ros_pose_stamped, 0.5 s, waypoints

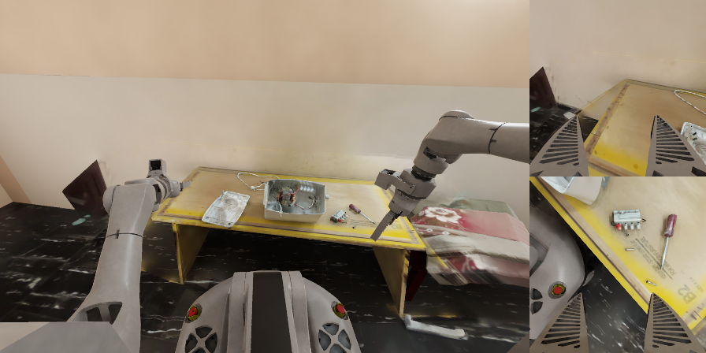R 299 -402 87, 14 11 -98, 63 -77 0, 107. L 492 372 151, 87 17 -46, 19 -98 0, 119. Base. Camera -246 25 607, 87 -3 -49, -2 -100 1
right_pose: {position: {x: 0.2991, y: -0.4024, z: 0.0866}, orientation: {x: -0.938, y: -0.335, z: -0.083, w: 0.027}}
right_gripper: {position: 0.1068}
left_pose: {position: {x: 0.4921, y: 0.3718, z: 0.1513}, orientation: {x: -0.850, y: -0.082, z: -0.519, w: 0.049}}
left_gripper: {position: 0.1191}
base: {forward: 0.0000, left: 0.0000, turn_left: 0.000}

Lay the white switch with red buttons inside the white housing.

right_pose: {position: {x: 0.2992, y: -0.4026, z: 0.0867}, orientation: {x: -0.938, y: -0.335, z: -0.083, w: 0.027}}
right_gripper: {position: 0.1083}
left_pose: {position: {x: 0.4920, y: 0.3718, z: 0.1513}, orientation: {x: -0.850, y: -0.082, z: -0.519, w: 0.049}}
base: {forward: 0.0242, left: 0.0081, turn_left: 0.013}
